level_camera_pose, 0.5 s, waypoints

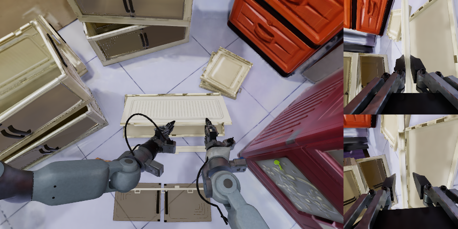R 141 828 199, -6 58 81, 1 81 -58, 34. L 5 824 197, 52 49 70, 0 82 -58, 10. Camera 1016, 0 96 27, 100 0 0
R535707300494558581501581442034 L501706299552549570500582442010

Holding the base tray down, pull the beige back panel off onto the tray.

R535706300494558582501582442000 L501706299552549570500582442000
